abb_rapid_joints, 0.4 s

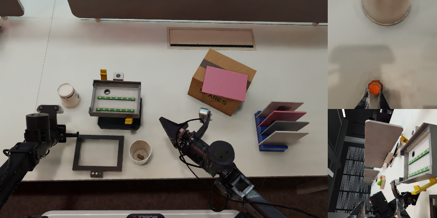R joints 39 58 37 16 -7 78, 278 -57 261, 69 71 -10, 6 -20 -98, 33. L joints -1 78 39 -13 -1 0, 349 298 28, 57 -1 -82, -2 -100 1, 11. Camera 8 -11 957, 41 -6 -91, -2 -100 6
T_ROB_R: MoveAbsJ [39.4,58.4,37.1,16.1,-7.1,77.7], vmax, fine, tool0;
T_ROB_R: g_MoveTo 32.6;
T_ROB_L: MoveAbsJ [-0.7,77.7,38.9,-13.4,-0.7,0.3], vmax, fine, tool0;
T_ROB_L: g_MoveTo 11.3;

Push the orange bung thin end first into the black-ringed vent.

T_ROB_R: MoveAbsJ [42.1,60.5,35.8,25.0,-4.9,88.8], vmax, fine, tool0;
T_ROB_R: g_MoveTo 33.6;
T_ROB_L: MoveAbsJ [-1.0,74.3,43.6,-21.9,0.3,-0.6], vmax, fine, tool0;
T_ROB_L: g_MoveTo 4.9;
